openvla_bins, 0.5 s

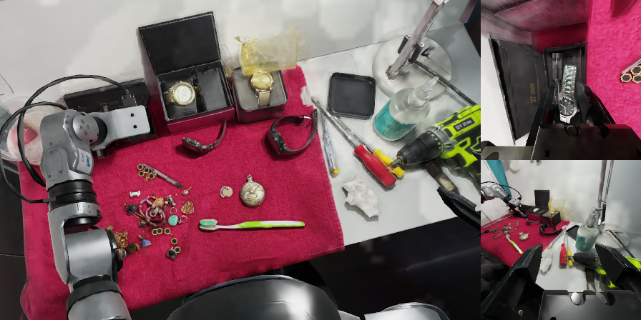R 330 22 553, -66 -59 47, 74 -62 26, 80. L -226 -56 722, 19 -8 98, 23 97 4, 26. Camera 699, 0 -29 -96

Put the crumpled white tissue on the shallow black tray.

128 128 128 128 128 128 255 125 131 89 126 128 128 111
